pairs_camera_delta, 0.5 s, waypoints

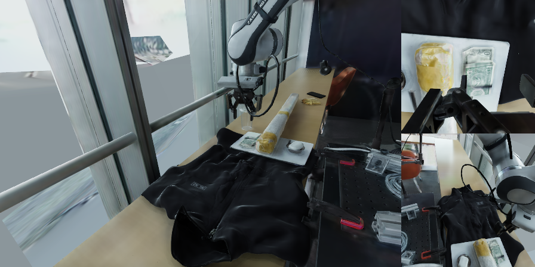R 175 -63 789, 9 90 42, -85 -15 50, 67. Camera 404, -8 -90 -42

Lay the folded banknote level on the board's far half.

position x=+1 y=-1 z=-2 rotation rx=+0.0 ry=+0.2 rz=+0.1 grip=-1
